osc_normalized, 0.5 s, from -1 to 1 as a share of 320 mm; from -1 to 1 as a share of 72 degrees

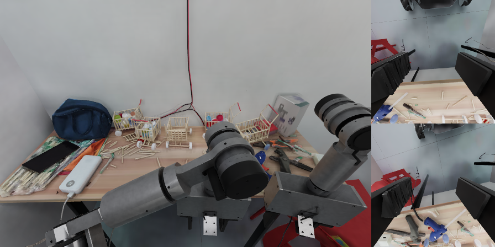R 568 -254 83, -1 1 -100, 24 97 0, 72. L 577 -59 67, -1 0 -100, 7 100 0, 72. Base. Camera 397 1 524, 80 -1 -60, 0 -100 1

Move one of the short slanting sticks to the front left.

[0.000, 0.000, 0.000, 0.000, 0.000, 0.000, -1.00, 0.000, 0.000, 0.000, 0.000, 0.000, 0.000, -1.00, 0.077, 0.014, 0.001]
